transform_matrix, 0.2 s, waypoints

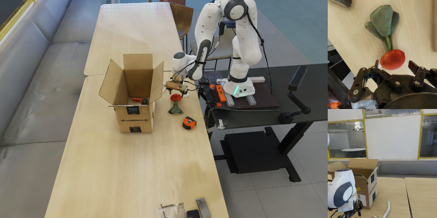R 423 28 55, 1 0 -100, 92 -40 1, 88. Camera 578 1097 1104, -4 -67 -74, -100 6 0
matrix: 0.400 0.917 0.012 0.423 0.917 -0.400 0.002 0.028 0.007 0.011 -1.000 0.055; gripper: 0.088

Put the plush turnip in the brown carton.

matrix: 0.400 0.916 0.004 0.425 0.916 -0.400 0.002 0.029 0.003 0.003 -1.000 0.014
